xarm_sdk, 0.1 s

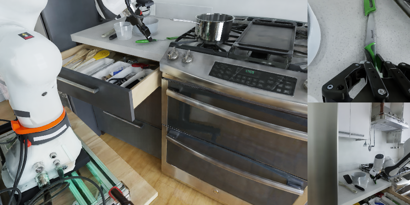R 644 270 21, 48 -17 -86, -33 -94 0, 17. Camera -61 -520 369, 55 59 -59, 73 -69 -2
arm.set_servo_cartesian([644.5, 269.8, 21.1, 179.9, -30.6, -19.3])
arm.set_gripper_position(161)

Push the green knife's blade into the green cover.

arm.set_servo_cartesian([644.3, 266.8, 22.4, 180.3, -30.2, -18.5])
arm.set_gripper_position(0)
